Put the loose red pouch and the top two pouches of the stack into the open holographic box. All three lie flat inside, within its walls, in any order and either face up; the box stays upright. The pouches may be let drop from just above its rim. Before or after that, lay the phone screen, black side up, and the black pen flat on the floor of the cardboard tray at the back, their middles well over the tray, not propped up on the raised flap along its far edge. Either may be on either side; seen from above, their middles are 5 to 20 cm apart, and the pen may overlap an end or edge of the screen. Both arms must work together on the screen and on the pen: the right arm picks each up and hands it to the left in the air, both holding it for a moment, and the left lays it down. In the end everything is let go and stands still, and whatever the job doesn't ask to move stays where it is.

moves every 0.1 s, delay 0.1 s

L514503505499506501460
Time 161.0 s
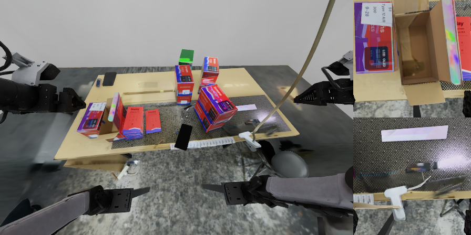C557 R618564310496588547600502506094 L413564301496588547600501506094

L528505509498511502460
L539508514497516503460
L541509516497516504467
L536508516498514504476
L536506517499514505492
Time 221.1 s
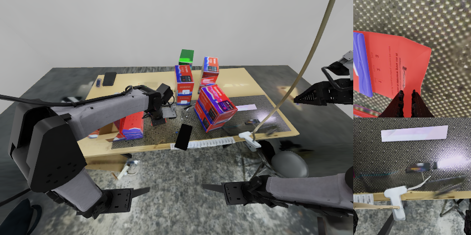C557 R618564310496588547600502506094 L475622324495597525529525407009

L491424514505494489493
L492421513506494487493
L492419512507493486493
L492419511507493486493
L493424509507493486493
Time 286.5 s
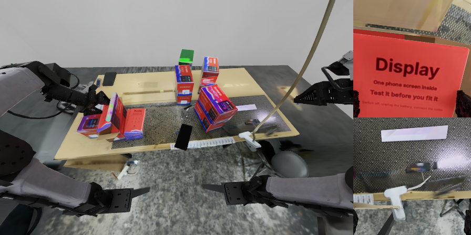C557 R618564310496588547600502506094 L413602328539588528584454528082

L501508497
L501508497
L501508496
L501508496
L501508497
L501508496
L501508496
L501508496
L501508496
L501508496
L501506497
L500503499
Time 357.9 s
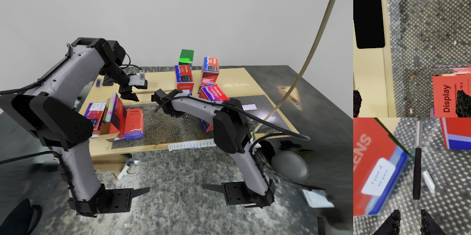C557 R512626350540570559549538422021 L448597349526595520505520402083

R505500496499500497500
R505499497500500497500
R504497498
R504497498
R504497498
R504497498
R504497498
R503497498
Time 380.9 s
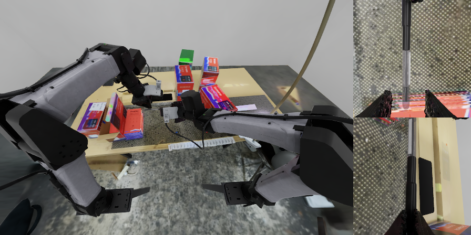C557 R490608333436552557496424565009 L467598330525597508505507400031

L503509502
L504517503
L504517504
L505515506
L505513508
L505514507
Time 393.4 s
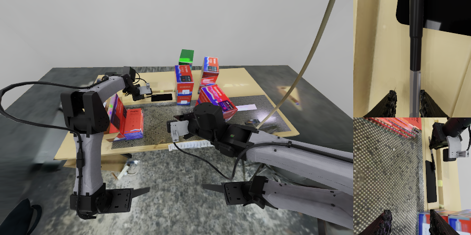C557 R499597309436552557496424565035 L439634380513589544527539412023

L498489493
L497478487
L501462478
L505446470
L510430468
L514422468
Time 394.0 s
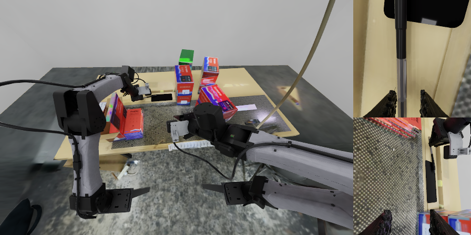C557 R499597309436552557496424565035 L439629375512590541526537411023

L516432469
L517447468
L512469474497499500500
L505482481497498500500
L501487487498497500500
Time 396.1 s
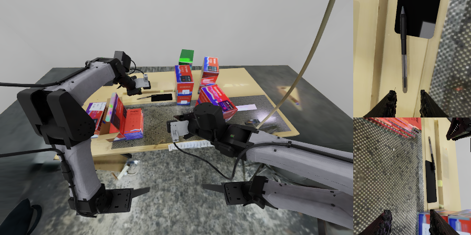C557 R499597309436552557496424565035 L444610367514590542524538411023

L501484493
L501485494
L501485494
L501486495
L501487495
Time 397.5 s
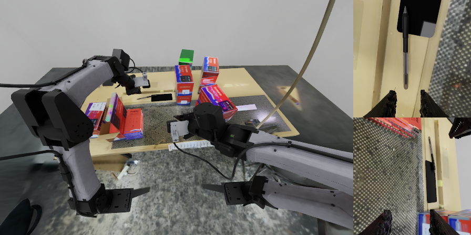C557 R499597309436552557496424565035 L443608366514589543526539411023

L502494496
L502494496
L501494496
L501494496
L501494496
L501494496
L501493496
L501494497
L502496498
L501498498
L501499498
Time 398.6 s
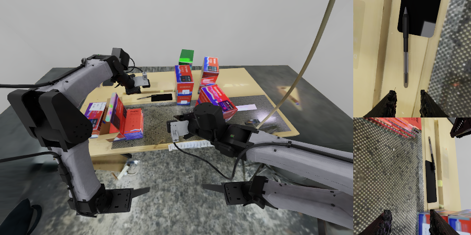C557 R499597309436552557496424565035 L444607366513589543526539412023

hold
hold
L501498499
L501498499
hold
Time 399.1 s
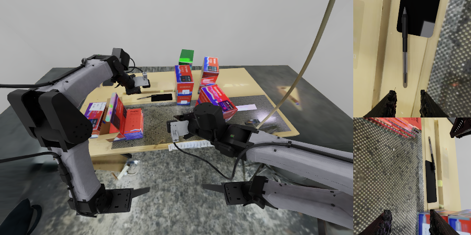C557 R499597309436552557496424565035 L444607366513589543526539412023

hold
hold
hold
hold
hold
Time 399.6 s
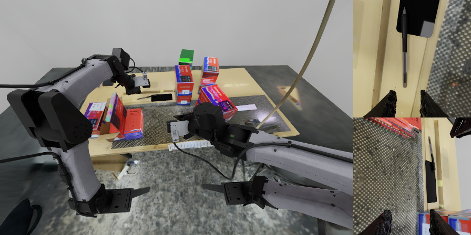C557 R499597309436552557496424565035 L444606365513589543526539412023

done
